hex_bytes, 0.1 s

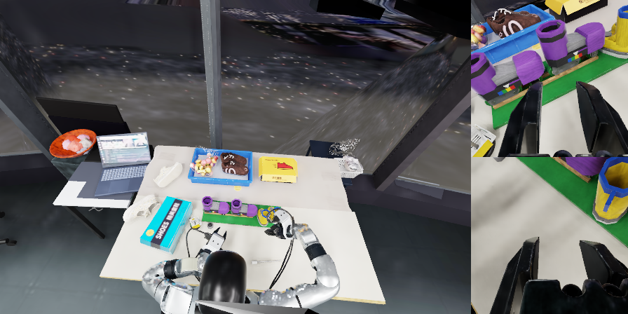R 184 897 387, -59 72 37, 73 28 63, 37. L -28 885 371, 40 24 89, 86 25 -45, 27. Camera 1019, 3 74 67, 100 -3 0

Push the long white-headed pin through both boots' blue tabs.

75F75C8A59067A367291B8078DE8EC70B896785A9D
